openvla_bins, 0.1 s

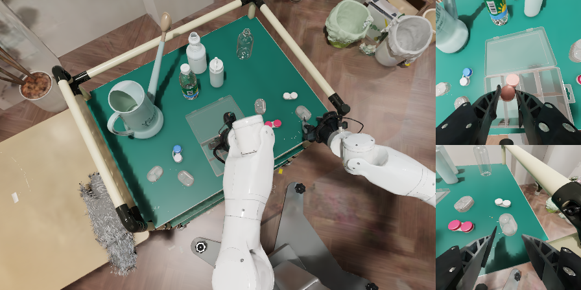R 336 -92 954, -20 -45 87, 95 -29 7, 58. L 22 -9 890, -23 3 97, 93 -28 23, 29. Camera 940, -1 -28 -96

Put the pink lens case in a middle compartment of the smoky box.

127 126 137 128 128 128 168 128 131 134 128 128 128 0
